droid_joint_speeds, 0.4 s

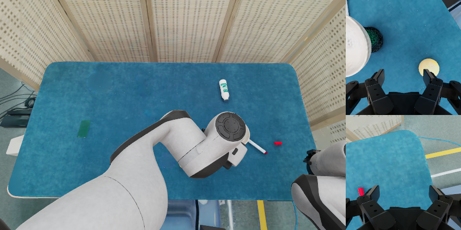R joints 21 -14 -51 -152 -42 141 55, 362 -482 162, -3 -26 -96, -99 10 0, 85. L joints -32 7 -10 -130 4 141 31, 407 -112 171, 5 -2 -100, -85 52 -6, 67. Camera 250 4 884, 36 5 -93, 13 -99 0

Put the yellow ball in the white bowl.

[0.00, 0.00, 0.00, 0.00, 0.00, 0.00, 0.00, 0.00, 0.04, -0.03, 0.03, -0.22, -0.02, 0.09, -0.07, 0.03]
